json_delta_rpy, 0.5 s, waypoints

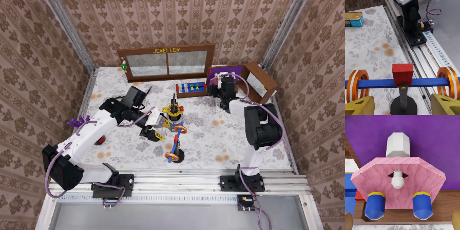R 500 -232 112, 85 8 -52, 10 -100 1, 83. L 150 40 258, -27 -83 -50, -95 30 1, 46. Camera -172 -22 947, 50 4 -86, 2 -100 -4

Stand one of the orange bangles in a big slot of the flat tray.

{"right": {"position": {"x": -21.1, "y": 1.9, "z": 12.8}, "rotation": {"roll": 0.4, "pitch": -1.6, "yaw": 0.0}, "grip": 0.91}, "left": {"position": {"x": 0.1, "y": 0.0, "z": 0.0}}}
